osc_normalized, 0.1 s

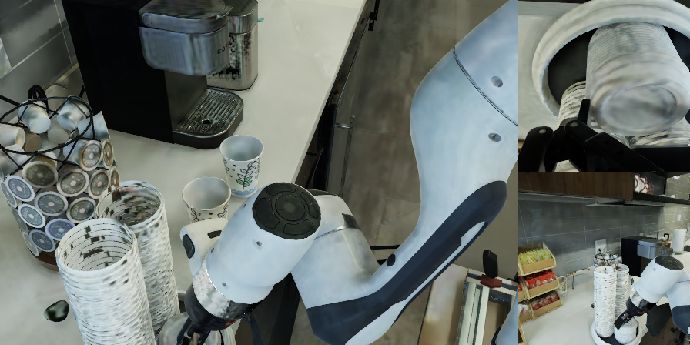R 473 210 85, 42 7 -91, -17 99 0, 88. Camera 206 526 763, 32 -68 -66, -91 -42 0

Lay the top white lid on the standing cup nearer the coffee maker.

[-0.004, -0.003, 0.001, -0.008, 0.011, -0.010, -0.69]
